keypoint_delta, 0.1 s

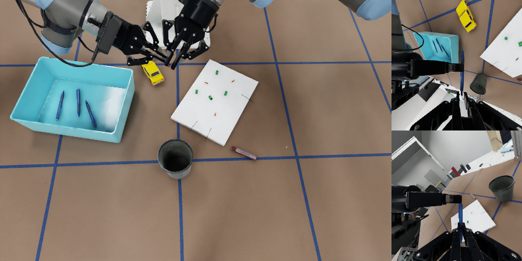R -66 574 483, 86 49 -16, -49 65 -58, 9. L -39 527 428, -48 66 -58, 86 49 -16, 17. Camera 802, 4 91 41, 100 -5 0

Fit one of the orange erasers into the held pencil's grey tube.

R500500500496506495504494506 L508489505507503498494496501
